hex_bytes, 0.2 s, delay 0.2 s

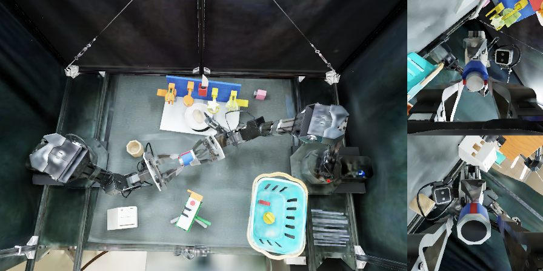R -39 901 198, -92 6 -40, 20 -79 -58, 61. L -81 901 184, 92 -6 39, -34 -61 72, 37. Camera 1043, 1 95 30, 100 -1 0

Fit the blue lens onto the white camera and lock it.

8148007FE80080080010E8027F07F680E7FE803FFF
